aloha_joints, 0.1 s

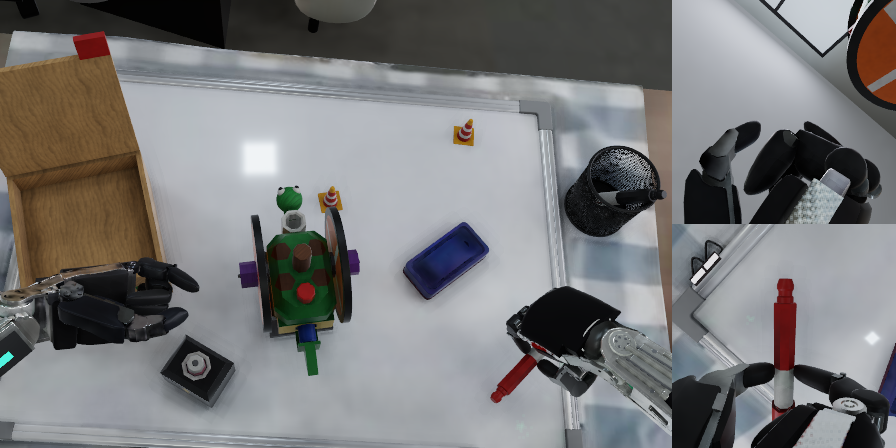R joints -76 -69 72 -98 20 2 37, 353 -198 72, 0 0 -100, 62 79 0, 14, tips 17 27 145, -1 65 139, -6 41 89, -15 37 86, -37 37 81. L joints -27 68 -19 -111 94 32 -10, 325 175 214, 27 -87 41, 79 -4 -61, 37, tips 43 16 136, 57 74 125, 45 47 85, 53 47 79, 68 35 63. Camera 133 65 881, 39 -3 -92, 12 -99 8
[-0.463, 1.189, -0.334, -1.943, 1.634, 0.566, -0.181, 0.38, 0.043, 0.016, 0.136, 0.057, 0.074, 0.125, 0.045, 0.047, 0.085, 0.053, 0.047, 0.079, 0.068, 0.035, 0.063, -1.323, -1.212, 1.249, -1.706, 0.350, 0.039, 0.643, 0.15, 0.017, 0.027, 0.145, -0.001, 0.065, 0.139, -0.006, 0.041, 0.089, -0.015, 0.037, 0.086, -0.037, 0.037, 0.081]

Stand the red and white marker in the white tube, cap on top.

[-0.545, 1.147, -0.363, -1.890, 1.458, 0.520, -0.300, 0.44, 0.043, 0.016, 0.136, 0.057, 0.073, 0.125, 0.045, 0.047, 0.085, 0.053, 0.047, 0.079, 0.068, 0.035, 0.063, -1.323, -1.212, 1.249, -1.706, 0.350, 0.040, 0.643, 0.00, 0.017, 0.027, 0.145, -0.001, 0.065, 0.139, -0.006, 0.041, 0.089, -0.015, 0.037, 0.086, -0.037, 0.037, 0.081]
